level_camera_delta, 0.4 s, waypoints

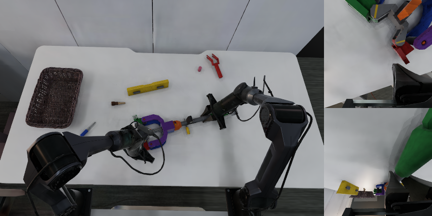R 219 880 348, -51 85 -12, 27 2 -96, 21. L -83 860 179, -2 100 -2, 87 1 -49, 0. Camera 903, 2 91 41, 100 -3 0

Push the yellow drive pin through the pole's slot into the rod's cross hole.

R500500500500500500479 L519505503502501498500
